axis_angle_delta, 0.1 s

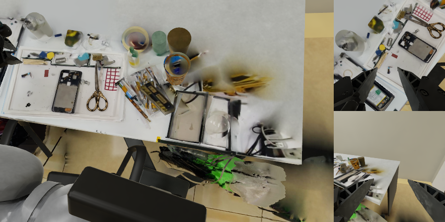R 250 -506 223, 85 45 -27, 47 -88 0, 78. L 306 558 125, 17 -12 -98, -69 -72 -3, 47. Camera 96 -15 864, 25 8 -97, 31 -95 0

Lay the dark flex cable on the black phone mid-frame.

left position: -1.4 1.8 -4.5; rotation: 0.54 0.66 -0.52 9.5; gripper: 2.9
